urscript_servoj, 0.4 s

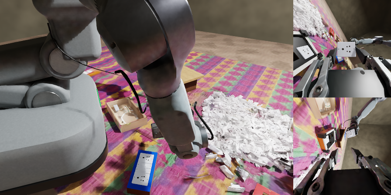R joints -31 25 -66 79 -66 11 56, 325 -177 222, 34 91 -22, -7 26 96, 43. L joints 48 -49 22 -69 -72 20 63, 353 26 228, 10 -99 -7, -46 -11 88, 58. Camera -5 -793 663, 28 81 -51, 95 -32 0
servoj([-0.5333, 0.4315, -1.1489, 1.3818, -1.1465, 0.1892, 0.9783]) # right
rq_move(146) # right
servoj([0.8418, -0.8526, 0.3907, -1.1977, -1.2504, 0.3488, 1.0921]) # left
rq_move(110) # left

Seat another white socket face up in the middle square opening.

servoj([-0.5466, 0.3792, -1.1022, 1.3365, -1.1784, 0.2445, 0.9421]) # right
rq_move(145) # right
servoj([0.7509, -0.8790, 0.4397, -1.1207, -1.1236, 0.3068, 1.1410]) # left
rq_move(215) # left
